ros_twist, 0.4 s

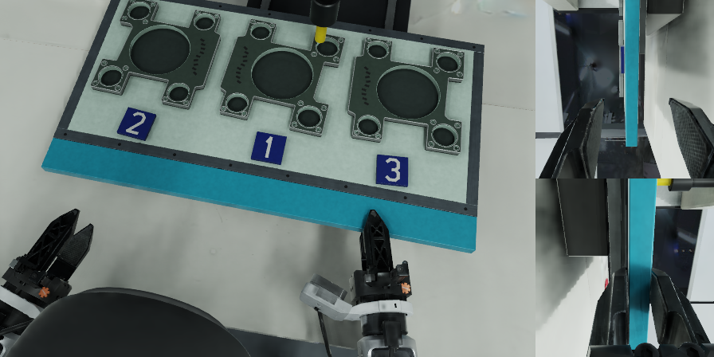R 282 -135 113, 97 24 -1, 1 0 100, 14. L 202 202 113, 96 -27 -1, -1 0 -100, 46. Camera 70 -55 682, 39 9 -92, 21 -98 0

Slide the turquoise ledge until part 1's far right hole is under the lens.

right_twist: {linear: {x: 0.001, y: 0.008, z: 0.001}, angular: {x: 0.00, y: 0.00, z: 0.00}}
right_gripper: {position: 0.003}
left_twist: {linear: {x: 0.000, y: 0.000, z: 0.000}, angular: {x: 0.00, y: 0.00, z: 0.00}}
left_gripper: {position: 0.046}
